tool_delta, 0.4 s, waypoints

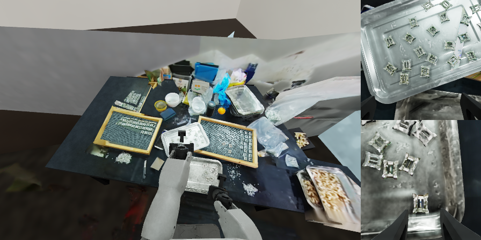R 201 910 178, 6 89 46, 97 7 -25, 34. L 12 806 388, 2 83 56, 100 0 -3, 89. Base. Camera 943, 1 81 59, 100 -1 0

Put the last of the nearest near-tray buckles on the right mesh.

R502495510500501500501 L500500500 B500500500
